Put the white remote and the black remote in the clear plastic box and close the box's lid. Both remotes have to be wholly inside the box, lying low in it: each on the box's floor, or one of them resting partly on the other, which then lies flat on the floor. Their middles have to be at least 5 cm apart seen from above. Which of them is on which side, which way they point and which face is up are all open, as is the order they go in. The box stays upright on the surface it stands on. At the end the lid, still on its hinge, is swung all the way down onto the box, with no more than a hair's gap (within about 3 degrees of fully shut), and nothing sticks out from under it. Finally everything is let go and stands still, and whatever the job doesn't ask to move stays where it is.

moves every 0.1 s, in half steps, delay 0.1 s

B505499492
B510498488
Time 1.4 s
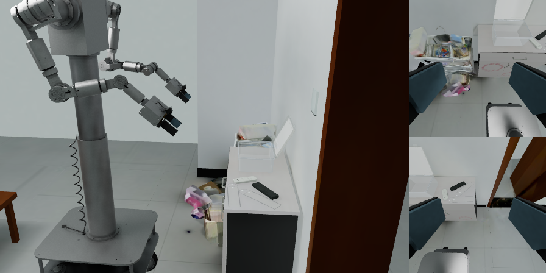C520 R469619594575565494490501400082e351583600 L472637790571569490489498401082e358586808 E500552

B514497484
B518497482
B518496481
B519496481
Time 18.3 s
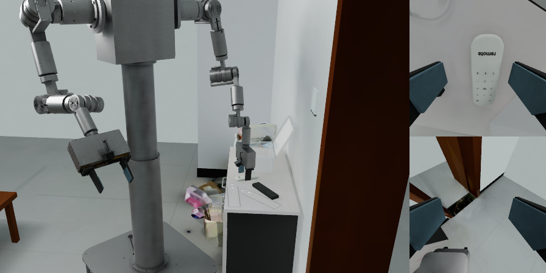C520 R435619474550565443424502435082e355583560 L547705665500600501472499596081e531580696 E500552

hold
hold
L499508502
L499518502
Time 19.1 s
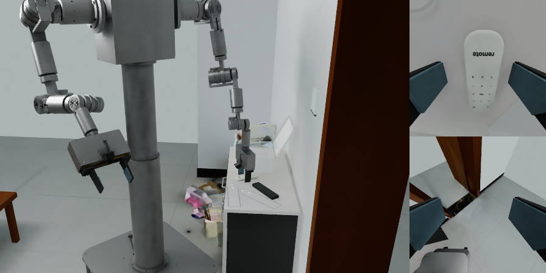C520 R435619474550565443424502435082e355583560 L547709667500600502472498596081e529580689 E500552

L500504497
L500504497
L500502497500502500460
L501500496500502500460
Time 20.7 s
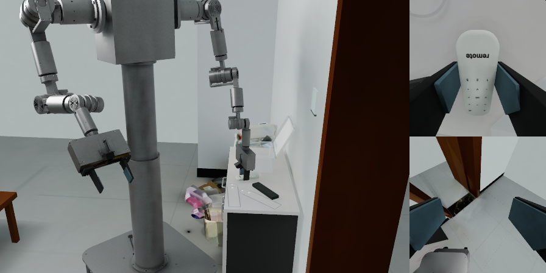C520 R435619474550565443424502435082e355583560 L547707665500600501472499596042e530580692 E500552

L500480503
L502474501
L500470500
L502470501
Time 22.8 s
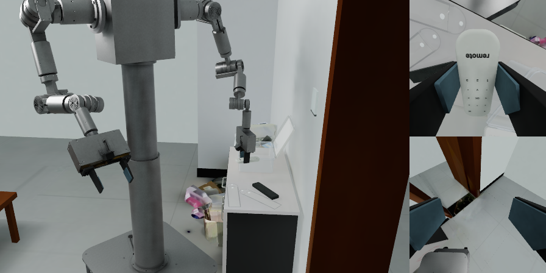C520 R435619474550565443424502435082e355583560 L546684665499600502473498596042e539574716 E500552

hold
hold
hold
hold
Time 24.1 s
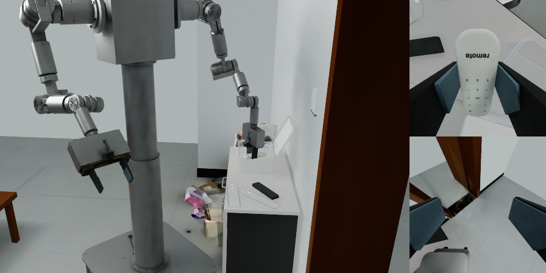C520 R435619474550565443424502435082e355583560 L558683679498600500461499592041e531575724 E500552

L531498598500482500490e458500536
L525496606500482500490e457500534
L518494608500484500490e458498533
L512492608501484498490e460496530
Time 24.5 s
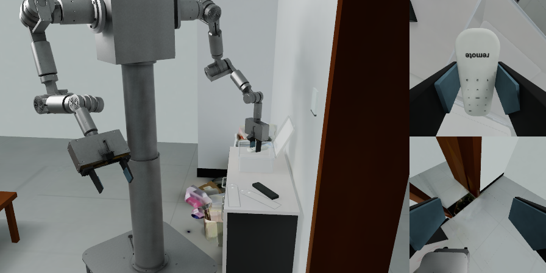C520 R435619474550565443424502435082e355583560 L564682700498600500451499587041e523575731 E500552

L506490600501486498490e461496525
L502488589501488498490e467496522
L501490575501490498490e473496517
L499492558501492498490e480498512
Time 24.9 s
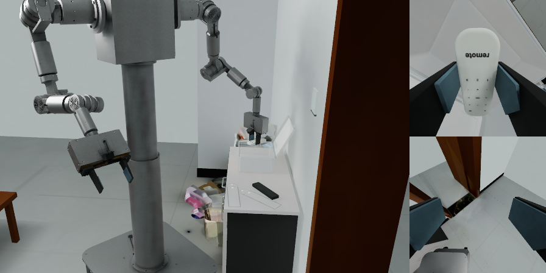C520 R435619474550565443424502435082e355583560 L566680720499600500443499582041e515574737 E500552

L498496534e487498507
L498498512e495500503
hold
hold
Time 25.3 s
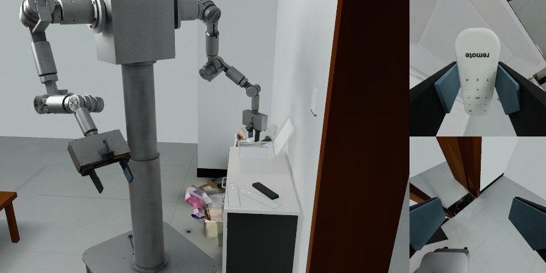C520 R435619474550565443424502435082e355583560 L566679726500600501441499580041e513574738 E500552

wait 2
L500512500
L500524500
L498528499
L498528499
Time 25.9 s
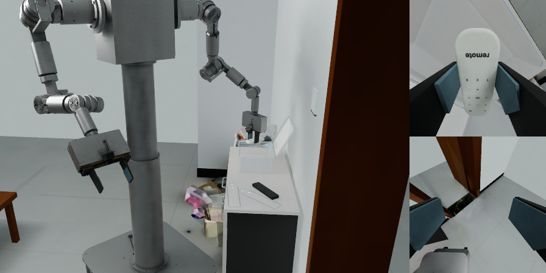C520 R435619474550565443424502435082e355583560 L565682727500600501440499580041e514575737 E500552

L501528498
L501516498
L500516500
L500524500
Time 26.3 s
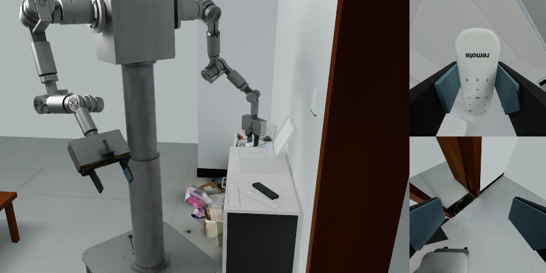C520 R435619474550565443424502435082e355583560 L565687727499600501440499580041e516576734 E500552

L498528499
L500528497
L501528498
L501516498
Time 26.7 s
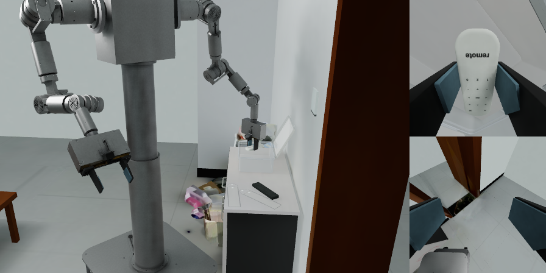C520 R435619474550565443424502435082e355583560 L565693727499600501440499580041e519576730 E500552

L500516497
L500524500
L501528498
L501528498
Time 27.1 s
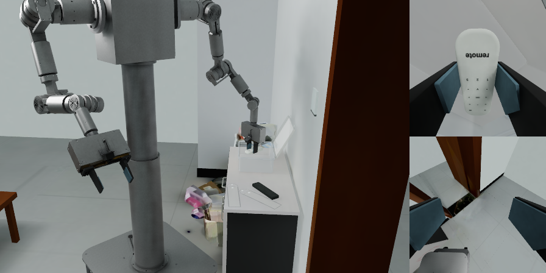C520 R435619474550565443424502435082e355583560 L564697727499600501440499580041e524577725 E500552

L503526497
L503522497
L504520498
L502524501
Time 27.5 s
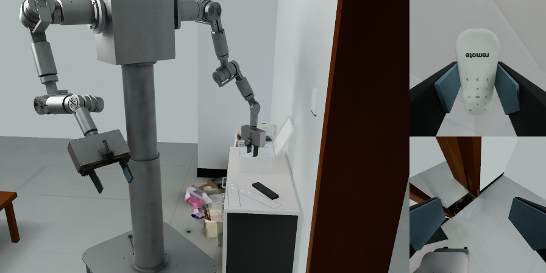C520 R435619474549566443424502436082e355584560 L565702726499600501440499580041e531577717 E500552

L500522500
L500518500
R500494500 L500514500
R500494500 L500512500
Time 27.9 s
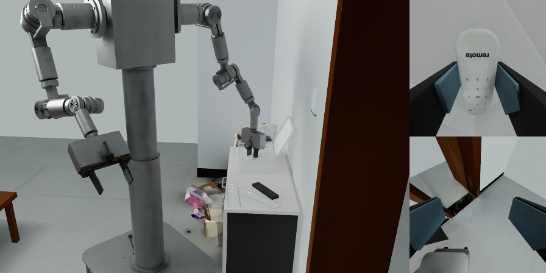C520 R435620474550565443424502436082e355587559 L564706727499600501440499580041e532581717 E500552

R500494500 L504508498
R500494500 L501508498
R500496500 L500504500500500500515
L500500500500500500515
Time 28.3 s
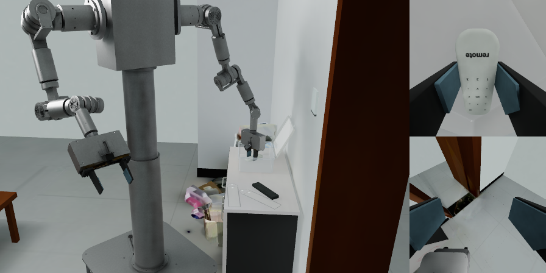C520 R435619474550566443424502436082e355588559 L564708727499600501440499580044e534582716 E500552

L502500501500500500508
hold
hold
hold
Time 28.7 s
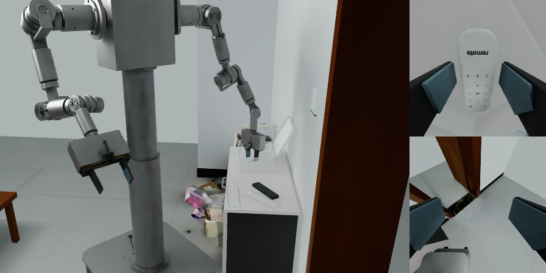C520 R435619474550566443424502436082e356588559 L565708727499600501440499580056e534582716 E500552

L501498498
L500496500
L500494500
L496492502
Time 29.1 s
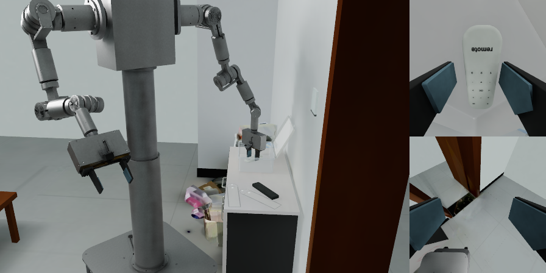C520 R435619474550566443424502436082e356588559 L566707726500600501441499580056e532582717 E500552

L499488502
L499486502
L497484503
L497480503
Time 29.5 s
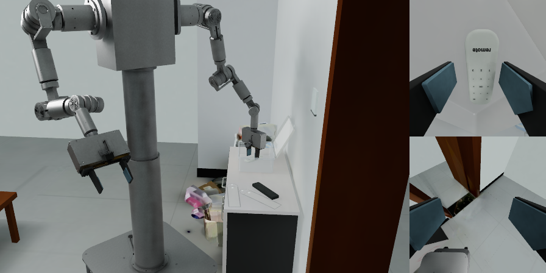C520 R435619474550566443423502436082e355588559 L566704726500600501440499580056e526583723 E500552

L500476503
L500474503
L499472502
L497472503
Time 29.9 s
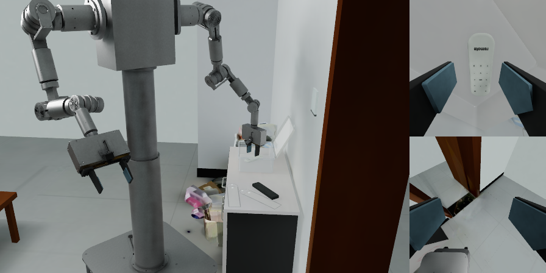C520 R435619474549566443423502436082e355588559 L565699726500600501441499580056e520583729 E500552

L499472504
L500474503
L500480503
L500480503
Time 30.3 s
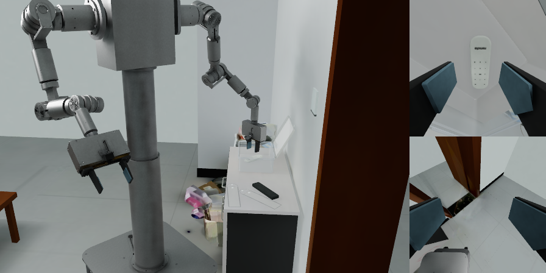C520 R435619474549566443423502436082e355588559 L565694726500600500441499581056e516582733 E500552

L500474503
L500472503
L500472503
L500472503
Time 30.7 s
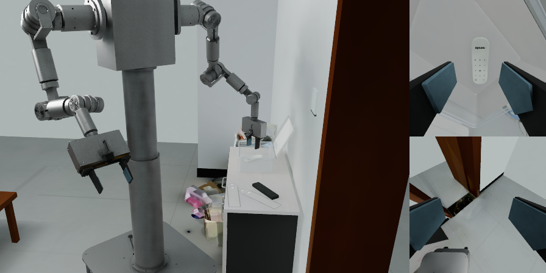C520 R435619474549566443423502436082e355588559 L565688726500600500441499581056e514581736 E500552

L500472503
L500480503
L500480503
L502474501
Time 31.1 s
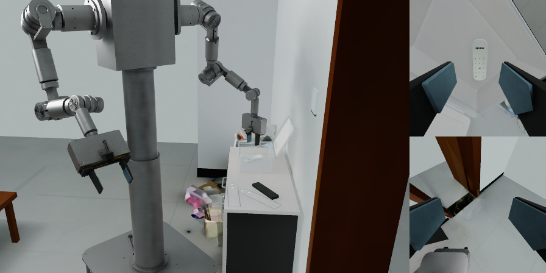C520 R435619474549566443423502436082e355588559 L565683726499600500441500581056e511580739 E500552

L502470501
L500472503
L500472503
L500472503
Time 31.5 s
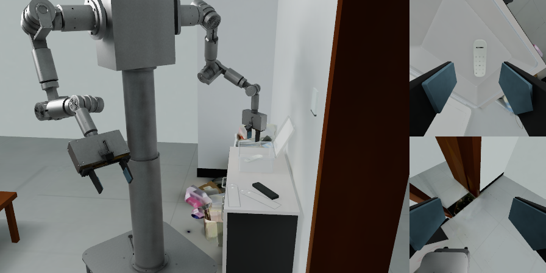C520 R435619474549566443423502436082e355588559 L565677725499600500441499581056e510579741 E500552

L502478501
L502490501
hold
hold
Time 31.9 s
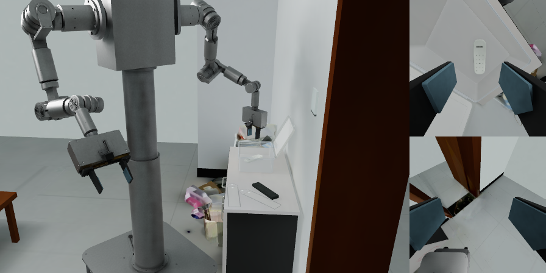C520 R435619474549566443423502436082e355588559 L565674725500600500441499581056e509578743 E500552

hold
L500502500e500500500
L499504494500496500500e503502497
L499506486499492502500e504506493
L495510478499488504500e506508487
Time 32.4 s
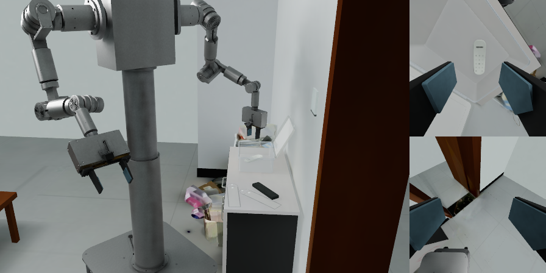C520 R435619474549566443423502436082e355588559 L565674725499600500439499579056e509578742 E500552

L494512469499484504500e508510484
L495514462499482502500e508512481
L494516454499478504500e509514476
L493516448499476504500e513514472
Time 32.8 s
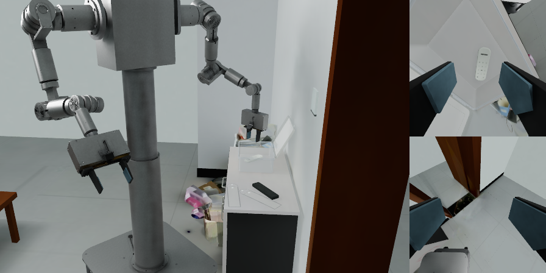C520 R435619474550566443424502436082e355588559 L564677718497600500429498570056e511580739 E500552

L496514442499474504500e512514469
L492514440501472506500e515516466
L495514434501470506500e515514463
L494514428499470504500e516514461
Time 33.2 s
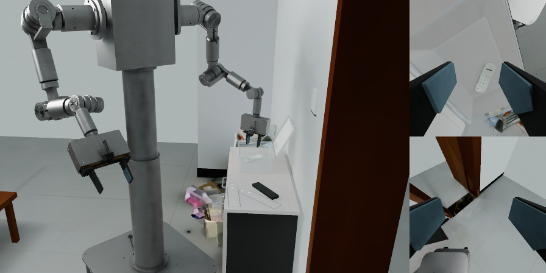C520 R435619474550566443424502436082e356588559 L562680706493600499416495554056e514583732 E500552

L495510427500468503500e516514459
L497508425502468504500e518512456
L498506421502468504500e522512454
L499502419503468503500e521510452
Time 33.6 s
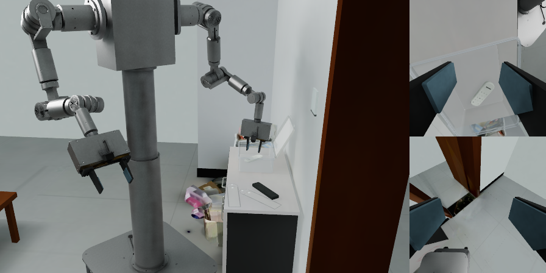C520 R435619474550566443424502436082e356588559 L561682691490599497405491531056e518586723 E500552

L500500420503468503500e521508452
L503496420502468501500e522506451
L505494421503468500500e519504451
L506492423504468498500e520502450
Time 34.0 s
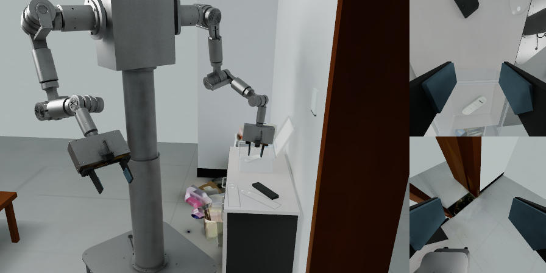C520 R435619474550566443424502436082e356588559 L561682675489599497401489506056e522587714 E500552

L507488425504470498500e519500451
L507486428504472498500e520498454
L508484429503472497500e520496454
L510484434502474494500e517496457
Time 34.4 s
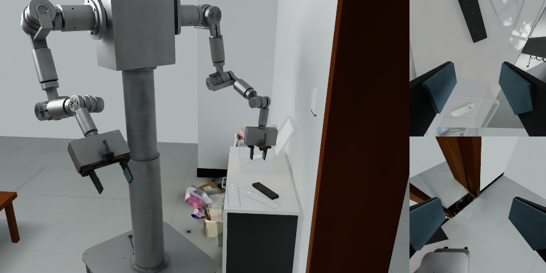C520 R435619474550566443424502436082e356588559 L563679660491600498402491482056e526587704 E500552

L511484439502476494500e516494459
L510482444502478494500e516494461
L510482449501480496500e515494463
L510482454501482496500e512494466
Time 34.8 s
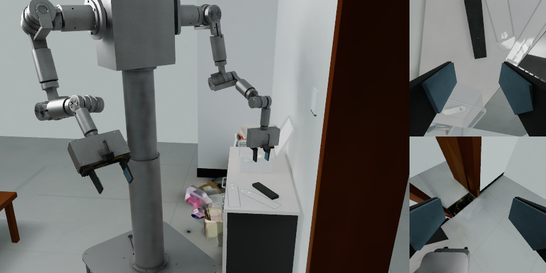C520 R435619474550566443424502436082e356588559 L565676647495600499407495464056e529586696 E500552

L510484459501482496500e511494470
L509486466501486496500e509494476
L507488475501490496500e507496482
L505492481500492497500e504496488
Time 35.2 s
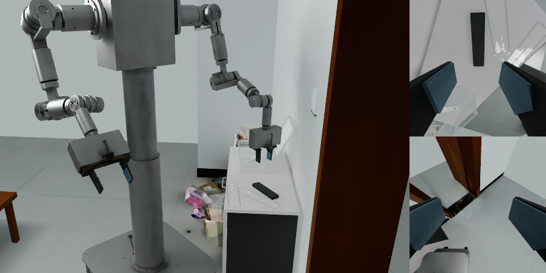C520 R435619474550566443424502436082e356588559 L567672640498600500412498453056e531585690 E500552

L502496488e504498493
L501498496e503500497
hold
hold
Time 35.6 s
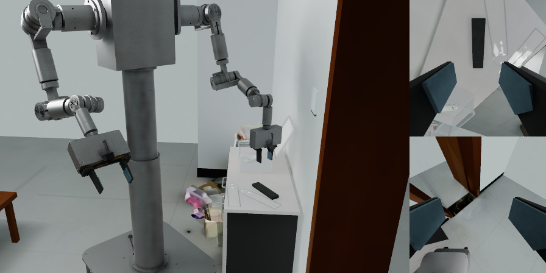C520 R435619474550566443424502436082e356588559 L567672638499600499413499451056e532584689 E500552

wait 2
L501512498500500500509
L501526498500500500509
L501528498
L502528501
L502528501
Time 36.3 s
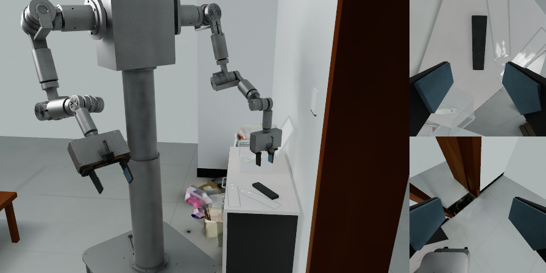C520 R435619474550566443424502436082e356588559 L567676638499600500413499450064e532584687 E500552

L500522500
L501522498
L501526498
L501528498
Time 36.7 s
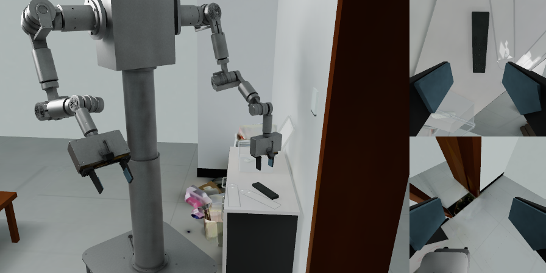C520 R435619474550566443424502436082e356588559 L568682638499600500413499450064e533583684 E500552

L501528498
L501526498
L501520498
L500520500
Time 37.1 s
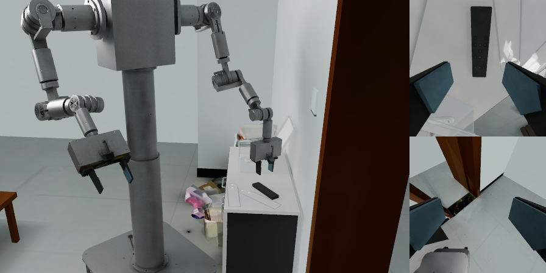C520 R435619474550566443424502436082e356588559 L568687638499600500413499450064e534581679 E500552

L500524500500502500500
L503524500
L503520500
L501516498
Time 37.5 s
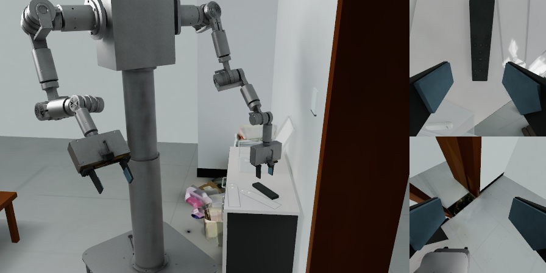C520 R435619474550566443424502436082e356589559 L568692638499600500413499451064e535579674 E500552

L501516498
L503514497
L501516498
L503506500
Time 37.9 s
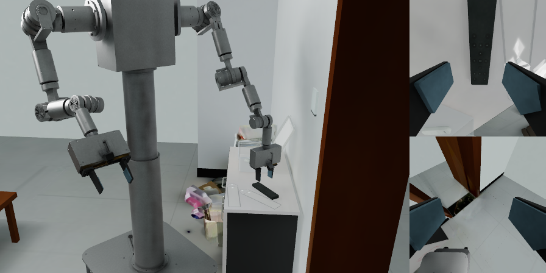C520 R435619474550566443424502436082e356590558 L568696638499600500413499451064e537576667 E500552

L500508500
L500510500
L502512501
L501512498
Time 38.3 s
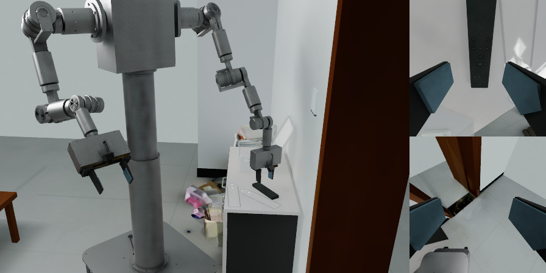C520 R435619474550566443424502436082e356591558 L568697637499600499413499451064e537576665 E500552

L500510500
L500508500
R499496502 L500508503
L500508500
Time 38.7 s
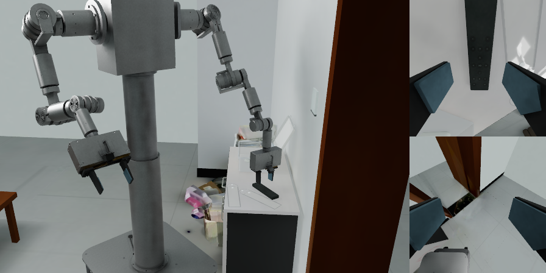C520 R435619474550565443424502436082e356593557 L568699637499600499413499451064e537578665 E500552

L500506500
L502506501
L502506501
L502506501
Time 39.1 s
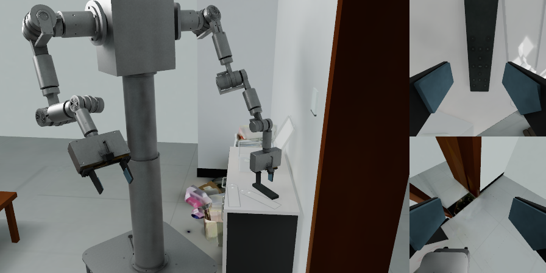C520 R435619474550566443424502436082e356594557 L568700637499600499413499451064e538579665 E500552

L500506500
L500506500
L500506500
L500506500
